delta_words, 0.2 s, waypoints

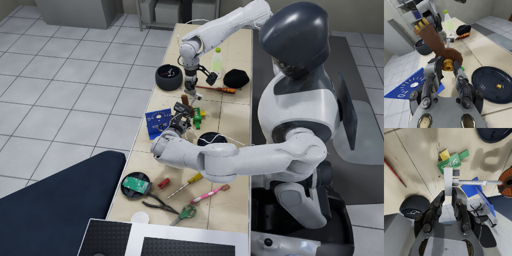R 4 954 1052, 4 99 -10, -33 -8 -94, 17. L -21 945 892, 32 16 93, 90 26 -35, 24. Camera 1122, 1 76 65, 100 -1 0

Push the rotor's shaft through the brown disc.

R left 1 up 1 near 2 tipaway 0 close 17 L left 1 up 4 away 5 tipaway 0 close 24
